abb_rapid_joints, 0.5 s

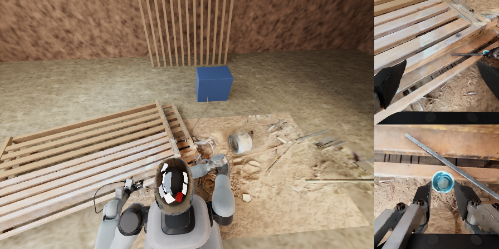R joints 3 74 -83 96 112 -1 61, 413 70 217, 47 17 -87, 33 -94 0, 28. L joints 122 -65 -70 -136 -34 26 24, 302 327 436, 78 -23 -58, -28 -96 0, 92. Camera -100 -35 1562, 63 -4 -77, -7 -100 -1
T_ROB_R: MoveAbsJ [3.4,73.6,-82.9,96.3,112.0,-1.0,61.0], vmax, fine, tool0;
T_ROB_R: g_MoveTo 28.5;
T_ROB_L: MoveAbsJ [121.5,-64.8,-70.2,-135.9,-34.0,26.0,24.4], vmax, fine, tool0;
T_ROB_L: g_MoveTo 92.2;

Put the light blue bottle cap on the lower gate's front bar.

T_ROB_R: MoveAbsJ [2.3,80.1,-84.5,86.9,109.9,-5.3,54.3], vmax, fine, tool0;
T_ROB_R: g_MoveTo 0.0;
